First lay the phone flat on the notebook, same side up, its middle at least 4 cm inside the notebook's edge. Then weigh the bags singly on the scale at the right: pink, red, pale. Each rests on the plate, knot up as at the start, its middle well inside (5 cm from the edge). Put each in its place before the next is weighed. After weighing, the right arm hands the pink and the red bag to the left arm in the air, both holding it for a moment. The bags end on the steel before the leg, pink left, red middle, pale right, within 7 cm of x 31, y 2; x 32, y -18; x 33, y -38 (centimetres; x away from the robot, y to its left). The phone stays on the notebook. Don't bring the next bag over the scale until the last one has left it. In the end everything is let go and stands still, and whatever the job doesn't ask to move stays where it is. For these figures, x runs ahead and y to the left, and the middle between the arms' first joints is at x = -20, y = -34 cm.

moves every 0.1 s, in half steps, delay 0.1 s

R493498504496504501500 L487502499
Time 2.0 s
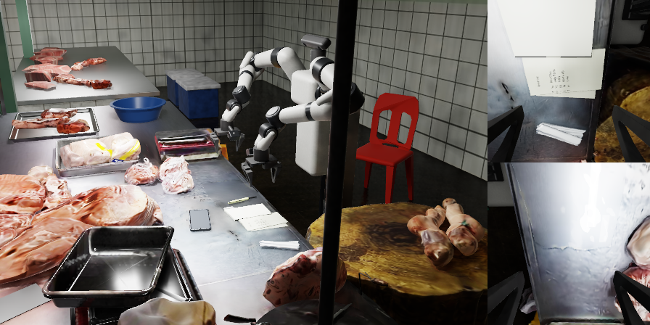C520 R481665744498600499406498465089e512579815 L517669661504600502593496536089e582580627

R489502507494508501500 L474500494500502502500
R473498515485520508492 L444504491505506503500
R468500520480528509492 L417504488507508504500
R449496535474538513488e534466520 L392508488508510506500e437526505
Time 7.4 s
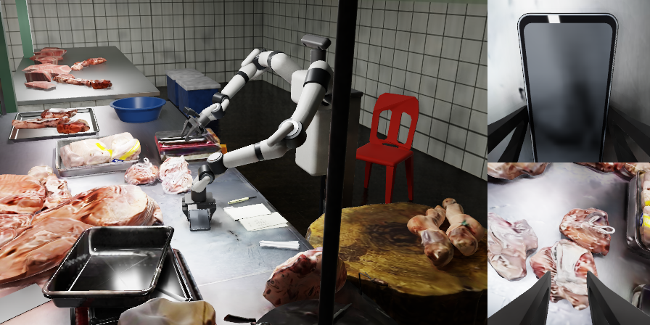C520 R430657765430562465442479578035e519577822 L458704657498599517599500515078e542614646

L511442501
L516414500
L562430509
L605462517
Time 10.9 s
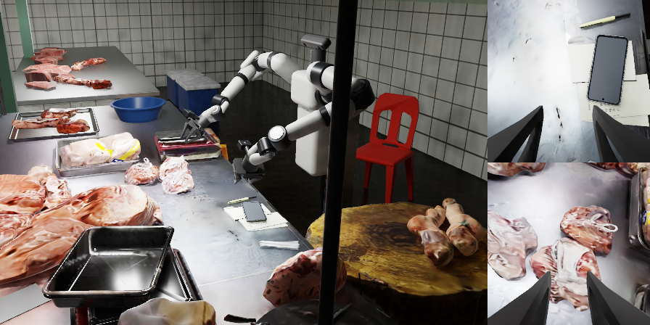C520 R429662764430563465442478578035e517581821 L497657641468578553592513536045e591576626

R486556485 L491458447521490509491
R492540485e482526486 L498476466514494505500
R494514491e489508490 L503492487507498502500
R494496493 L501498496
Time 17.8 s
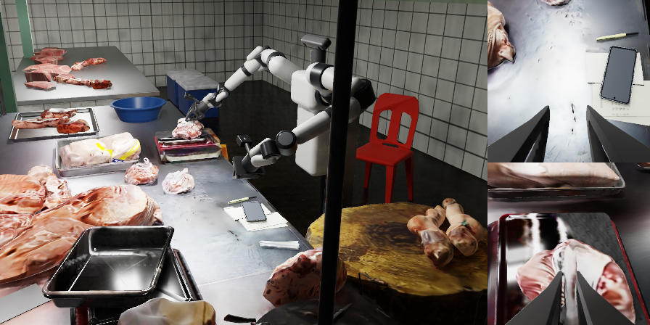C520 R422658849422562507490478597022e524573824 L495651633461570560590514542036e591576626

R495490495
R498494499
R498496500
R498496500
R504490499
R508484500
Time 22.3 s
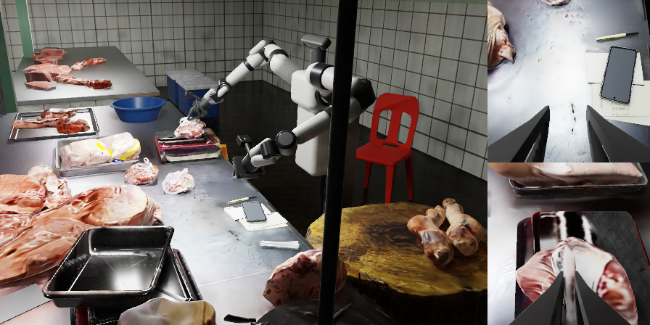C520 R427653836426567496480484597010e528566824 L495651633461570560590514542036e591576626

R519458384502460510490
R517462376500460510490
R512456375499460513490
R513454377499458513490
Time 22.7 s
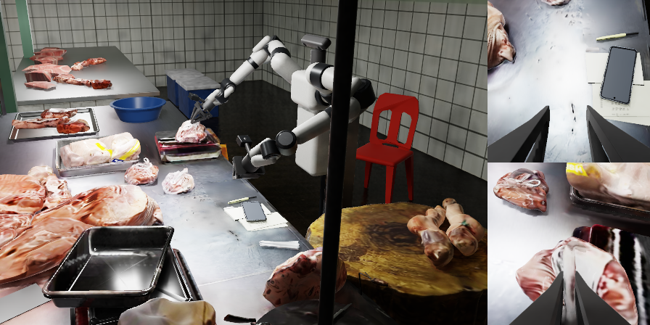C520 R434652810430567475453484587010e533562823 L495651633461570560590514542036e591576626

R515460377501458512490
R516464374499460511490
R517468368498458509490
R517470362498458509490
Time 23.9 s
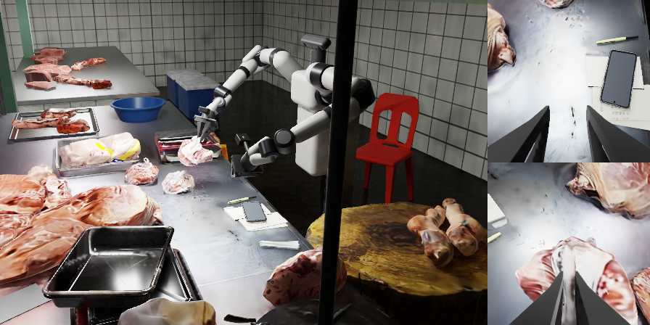C520 R452650733476565428403483518010e519575820 L492649637461569561590513542036e590576626

R524476350494456508490 L430452608514512513500
R524476350494456508490 L425450613512512514500
R528474349493456506490 L424450616512512514500
R525472362491460506490 L435476605511510512500
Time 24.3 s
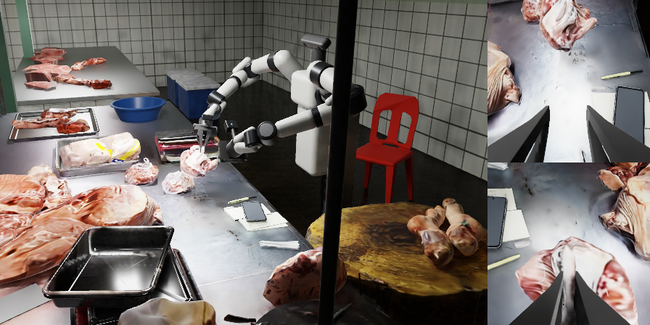C520 R458652706498565424402483488010e507587812 L479642657461561569591517537036e584581625

R522470373491464506490 L445500594509506510500
R511470411491476506490 L464516563505504505500
R505468437493484506490 L481520542
R500470467493492506490 L492514518
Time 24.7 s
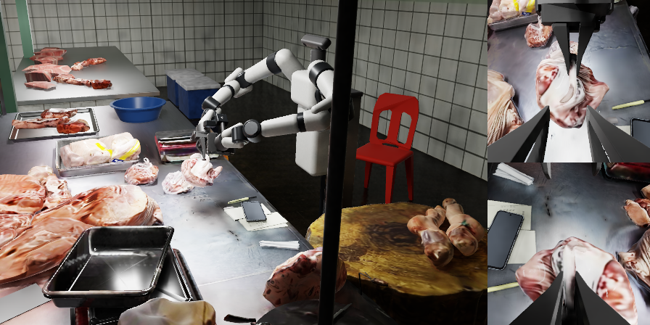C520 R463652687514564424407483468010e499596800 L470640672460554574592520535036e576588625

R493470481494498508490 L497510505
R493470487493498506490 L500506502
R493470487493498506490 L501506504
R493470487493498506490 L501506504
R495468487493498506490 L501506504
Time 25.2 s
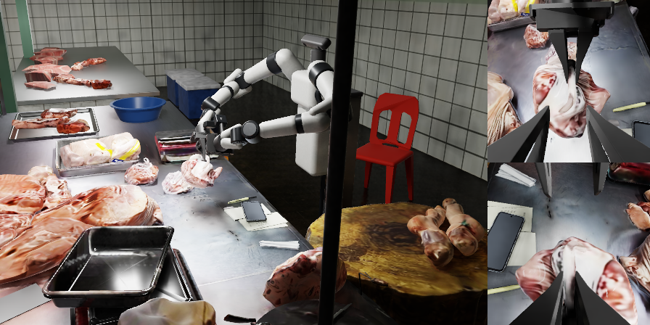C520 R463652685515564425407483467010e498597798 L469641673460554574592520535036e575589625

R497474488495498505490 L501504504
R500484492
R501494496
hold
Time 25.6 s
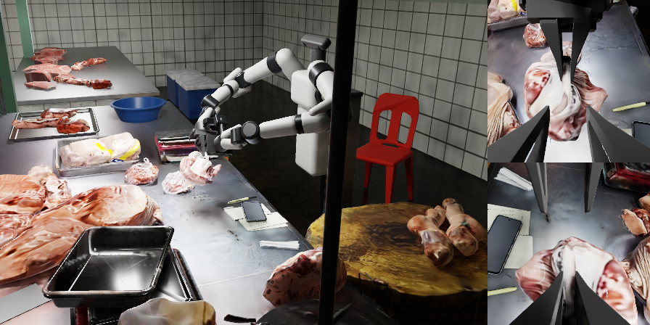C520 R463649684515563424408480466010e497596798 L469641673460555574592520535036e575589625

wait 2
L494508508498500499500
L488514517
L479522530497500497500
L473528533
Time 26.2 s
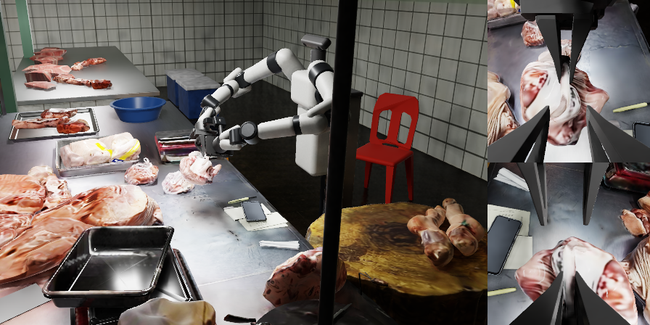C520 R463649684514563424408480466010e497596798 L468644675461556573592519534036e573591626

L479526532
L485518524
L494512510500500498463
L498504500500500498463
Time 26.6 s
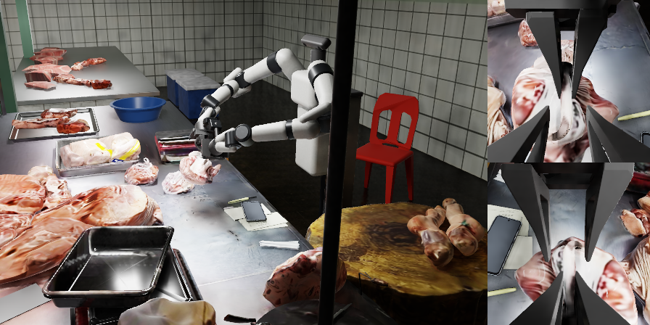C520 R463649684514563424408480466010e497596798 L464648681462557573592519534029e568595627

L500500498500500500478
L502500500500500500487
L502500500500500500487
L502500500500502498488
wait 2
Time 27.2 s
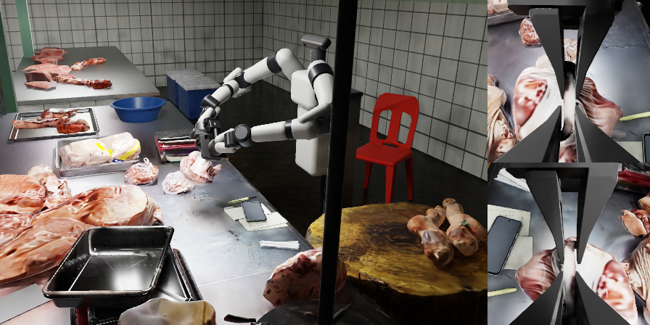C520 R463649684515563424408480466010e497596798 L464649681461557572592519535012e568595627

hold
hold
hold
hold
R498500500500500500526
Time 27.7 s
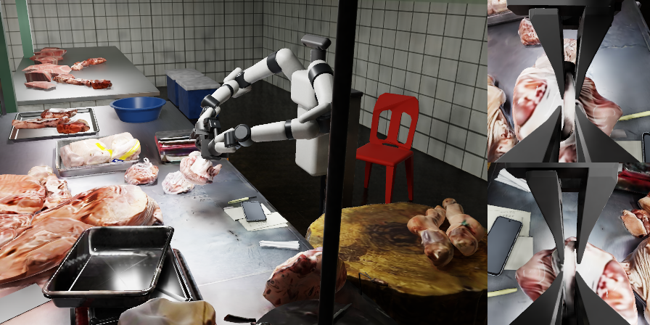C520 R463649684515563424408480466010e497596798 L464649681461557572592519534012e568596627

R498500500500500500526
R499502502500502500521
R511530512507502494500 L493482506501500506490
R516536513506500492500 L483464504501500512490
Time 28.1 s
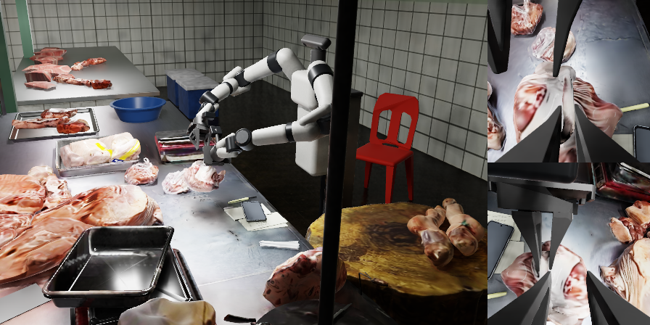C520 R461643682512561421409475467034e497595798 L467654680465560572593514534012e568596627

R506522509505500495500 L484468502500500510490
R501508506 L492482500
R499496515
R498488523
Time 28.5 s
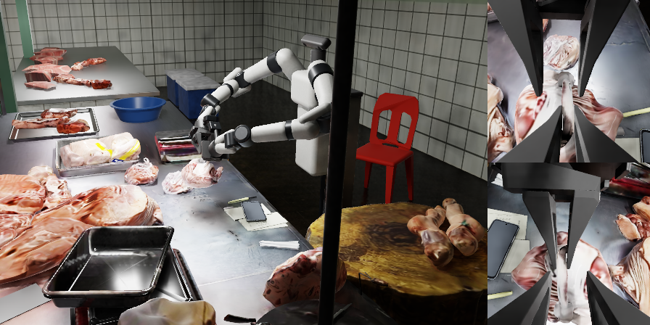C520 R462646683513561422408478467034e498595798 L465650680462559572592518534011e568595627

R482476552502508501500 L503504489500496500490
R472462571501514506500 L509506477500492500490
R443478584506534515500 L518514448500484500490
R420502584508552523500 L528524423500476500490
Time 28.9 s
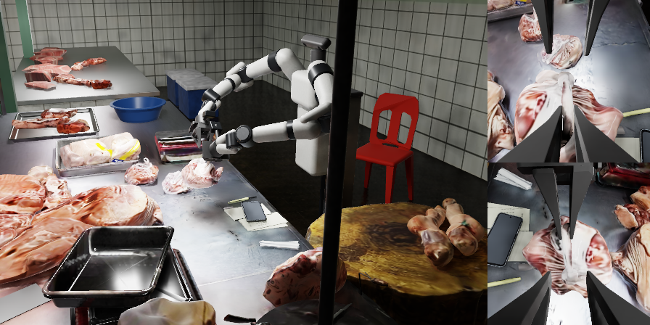C520 R459643693507563423406478473034e501590804 L465650678460558571591518537011e570595626

R422524577510558522500 L538532394500468500490
R429530571509556520500 L544536378500462500490
R431532571509556518500 L549538373500462500490
R431530571509556520500 L551538374500462500490
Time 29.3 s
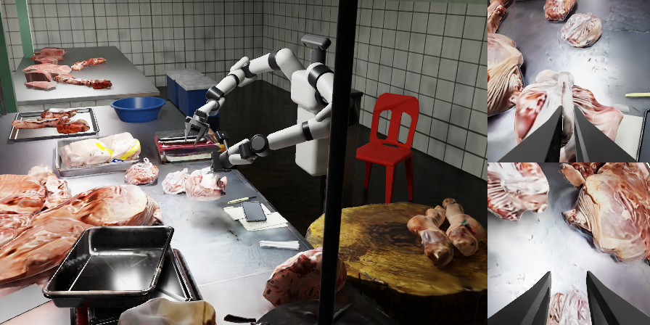C520 R443645708467565432408462509034e505586810 L472654658444556561580519556011e580590625

R429530571507558519500 L551538374500462498490
R431532569506558515500 L551540372500462498490
R430534567503558512500 L550540370498462499490
R425530570500560510500e502636491 L552540370498460499490
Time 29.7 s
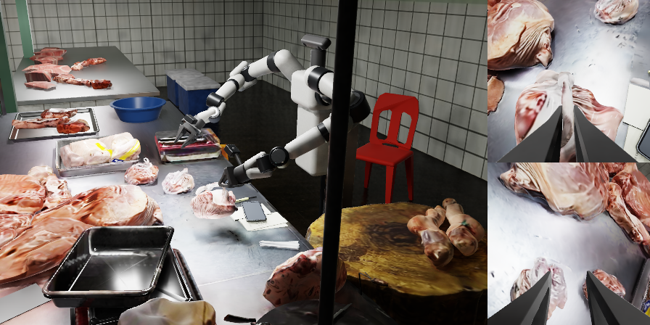C520 R429651723435562456424451542034e505594808 L480660635430555545563520575011e588586624

R427534570497560505500e529720474 L553538373500462498490
R434552576494564500500e541732442 L554538375500462500490
R450584580486566487500e539692410 L543550399498470500490
R450576566482560484500 L535558423498478499490
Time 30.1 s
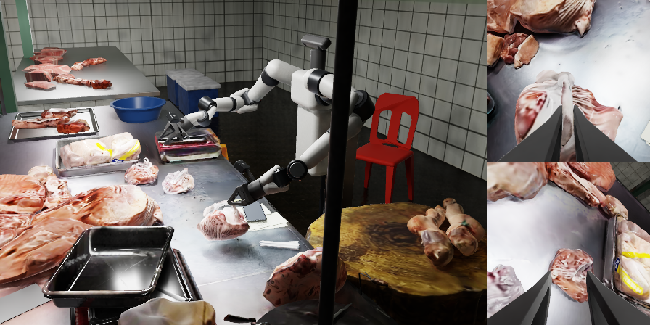C520 R411653739419557486451448570034e506622801 L489667611420555525542520589011e591586625

R438550559480556486506 L518560463500490498490
R423530562480558493506 L502556491
R434550543484544492505 L496540501
R444564522488528495500 L502536500
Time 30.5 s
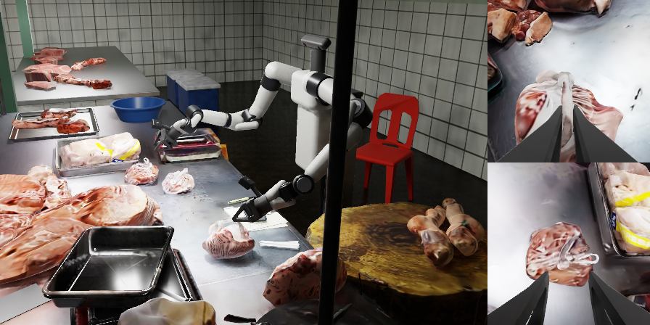C520 R399666754424564510480462590040e507638782 L491676604418554519535520592011e590592624

R461548510494514500500e487498441 L514532497
R475526506499506502500e497504455 L518530498499500494490
R489512490 L520528497498500492525
R497508488 L520528497498500492525
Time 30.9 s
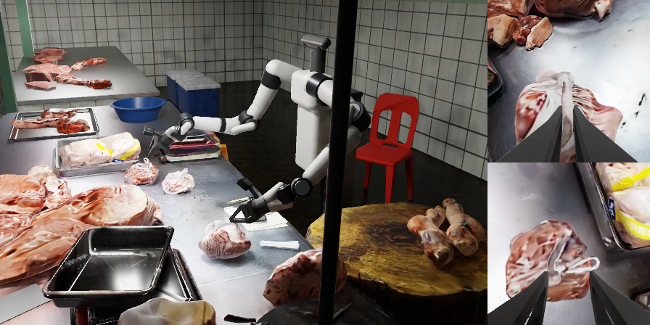C520 R392674758426565516489465593040e505638771 L489677605417552520535521591013e589595624

L520528499500500492521
L521530501500500492500
L519526501500500492500
L515520502500500494500
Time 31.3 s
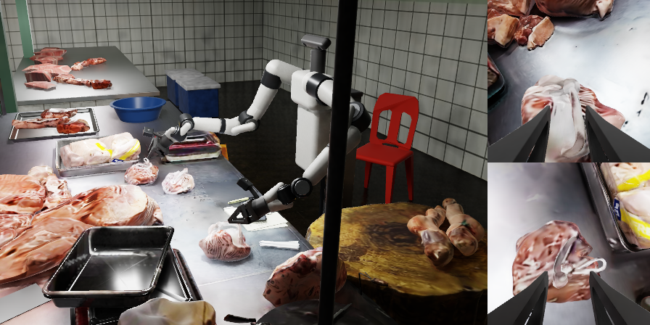C520 R392674757426566516489465593040e504638770 L489677604417553519535522591035e589595624

L511516503
L514498499
L517480496
L531444501500504500500
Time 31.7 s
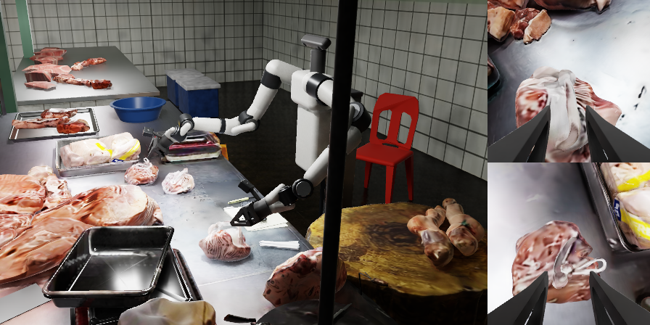C520 R392675757426566515489465593040e504638770 L492679604419555519535521591035e589593624

Re508512475 L537412507500508500500
Re511514470 L530388538498524500500
R504504491 L520384565496536501500
R504506493 L512396580498538500500
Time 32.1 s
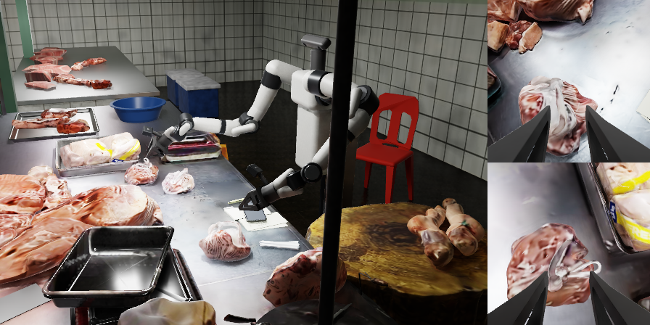C520 R391674757425565516489465593040e505639767 L498664610422555528545520587035e595580626

L510410574498534499500
R501498504e508510475 L510438547498522499500
Re509510471 L507460529498514500500
R503504495 L505484513500506498500
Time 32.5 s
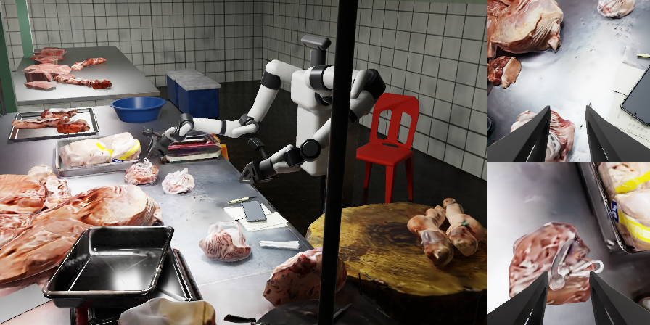C520 R391674757426565516489464593040e506640766 L499648623428555543562521576035e599569629

L504496507
L501496506
L501496504
L501496504
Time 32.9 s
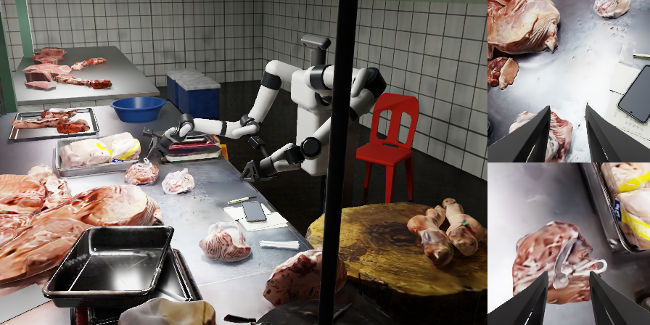C520 R391675756426565515489465593040e506640764 L500648624430556544563520575035e599568629

L502496501
hold
hold
hold
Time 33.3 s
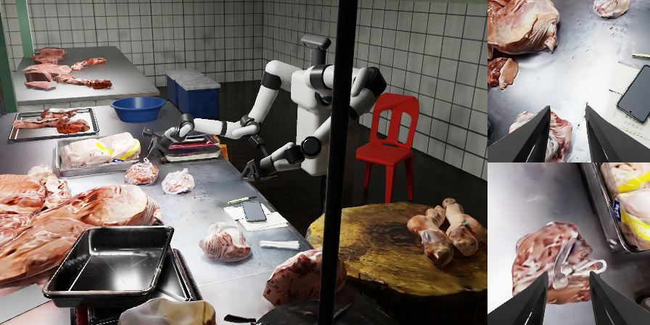C520 R391675756426565515489465593040e506640764 L500647624430556544563520575035e599568629

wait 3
R494510500500500498500
R489518497497498497500
R483532496
R479536497
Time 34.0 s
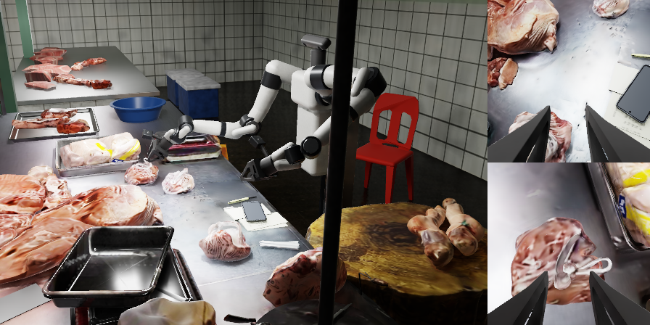C520 R391678757427567515488466593041e506639763 L500647624430556544563520575035e599568629

R479534497
R483534498
R484524500e488480476
R485518499e488480476
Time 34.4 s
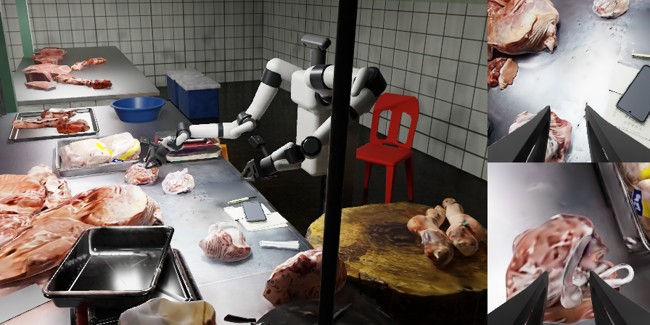C520 R387686757427567514487467593041e503636761 L500647624430556544563520575035e599568629

R492510494498498500460
R499506494498498499460
R500502498500498500472
R500502498500500500484
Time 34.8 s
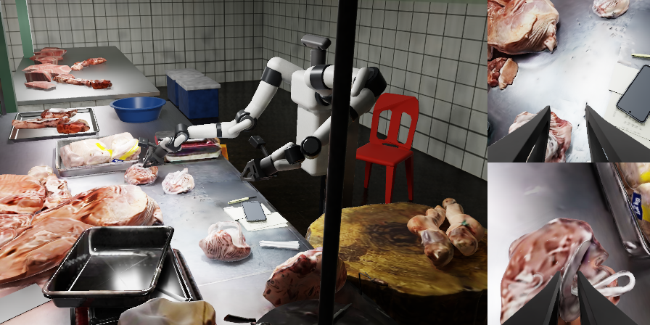C520 R385687757427567514488467593015e501633758 L500647624430556544563520575035e599568629

R500502498500500500484
R501502498500500500485
hold
hold
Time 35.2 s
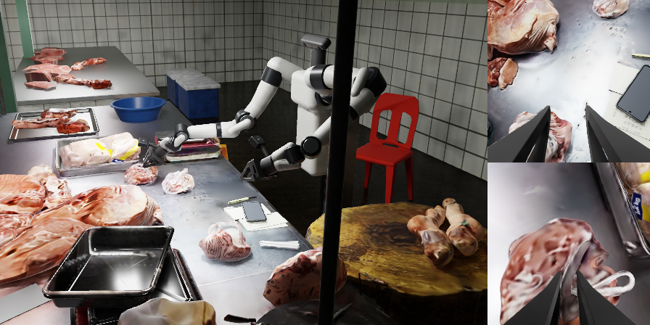C520 R385687757427567514488467593015e501634758 L500647624430556544563520575035e599568629

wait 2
R500488500
R500476500
R502444501
R500412502
R495368512
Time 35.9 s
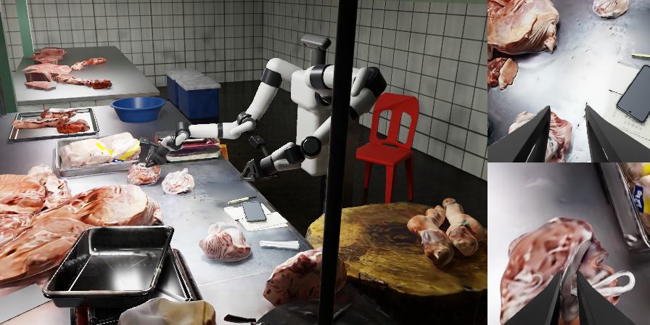C520 R390685756432572513485469594015e503636760 L500647624430556544563520575035e599568629

R486330518501498512490
R495332553501500514490
R510360580503500512490
R527418617504500509490
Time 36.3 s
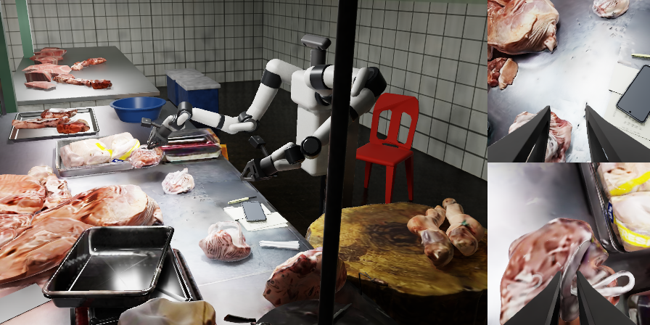C520 R392663761430571511485470594015e505638767 L500647624430556544563520575035e599568629

R538460637504502507490
R542478644505502505490
R541474634505500505490
R536462629504500509490
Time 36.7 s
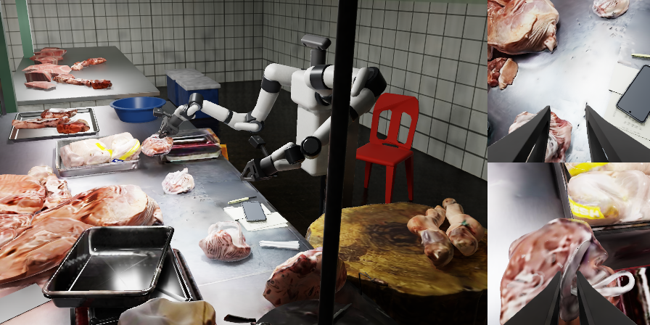C520 R403661789431571512485470594015e514642787 L500647624430556544563520575035e599568629

R534460630507500511490
R534464630507498511490
R538466627506498509490
R537464625506498507490
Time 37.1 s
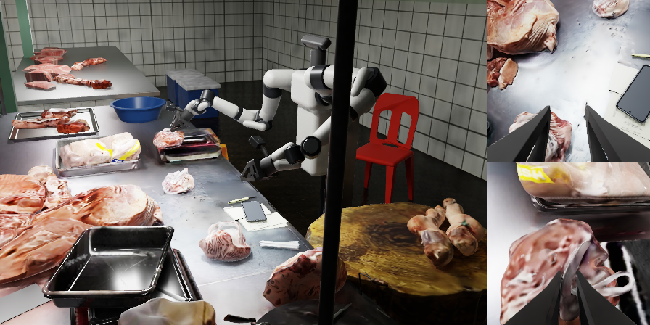C520 R413660815430570512487470594015e525644801 L500647624430556544563520575035e599568629

R535464625506498509490
R534462628506498509490
R538468627506498507490
R533474617506498507490
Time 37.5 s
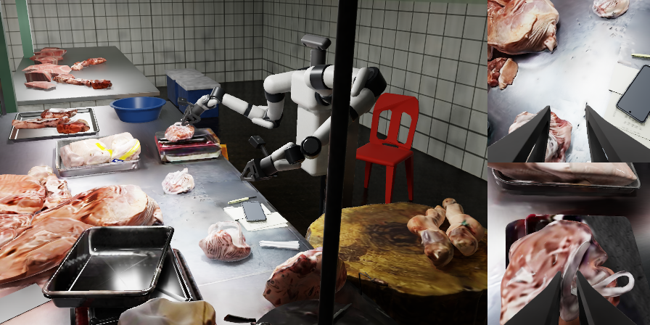C520 R421660838429569513487469594015e534643808 L500647624430556544563520575035e599568629

R529478608508498506490
R512496563506496507490
R497510528506496507490
R484508500504496507490
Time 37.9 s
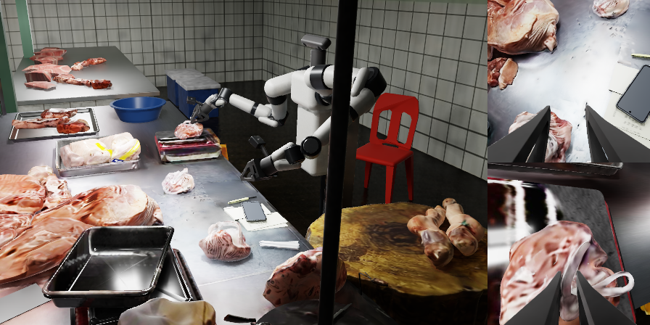C520 R428663856428569514487468594015e540643812 L500647624430556544563520575035e599568629

R490510500
R491502498
R491498498
R493498498500500502527
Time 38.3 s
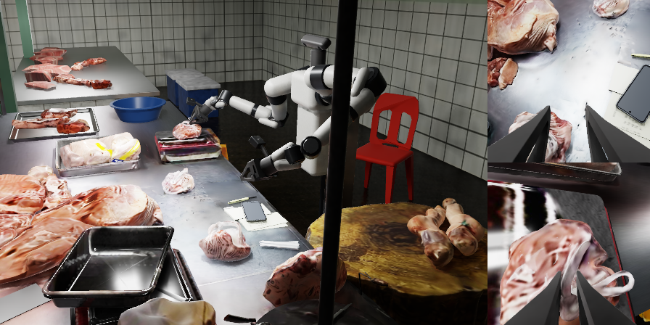C520 R427664856426566514487466593014e540643811 L500647624430556544563520575035e599568629

R493496498500500502527
R495496497502500500523
R496494501502500501505
R496494499
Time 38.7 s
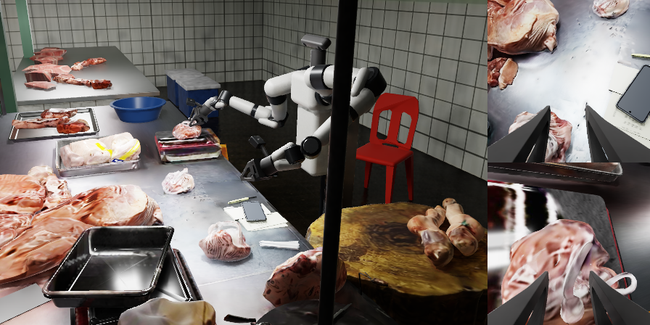C520 R426665855426566513487466593040e539643811 L500647624430556544563520575035e599568629

R498494500
R498496500
R502490500
R506482499500504500500
R516466496500508498500
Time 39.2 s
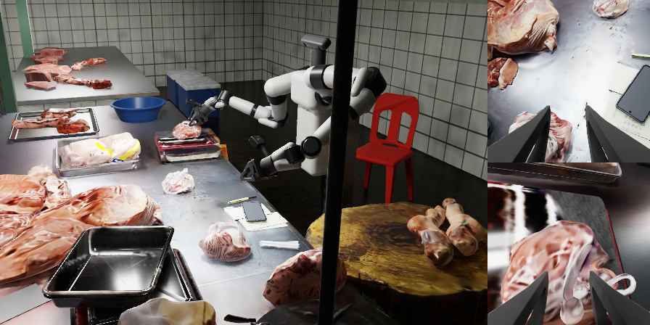C520 R426664855426566514487466593040e539643811 L500647624430556544563520575035e599568629

R521452493500508498500
R517456494500506500500
R513474495
R510496498
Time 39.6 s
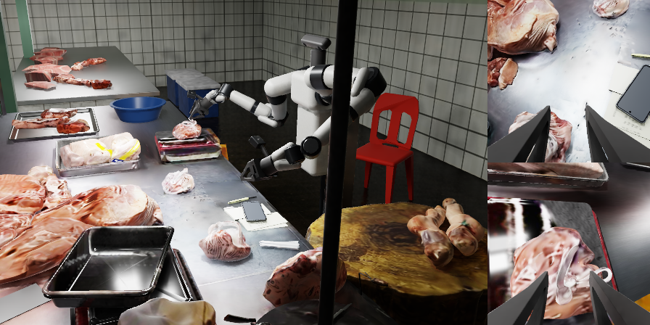C520 R428654854426565518493466594040e540643811 L500647624430556544563520575035e599568629

R506502500
R504504499
R504504499
R504502499
R504504499
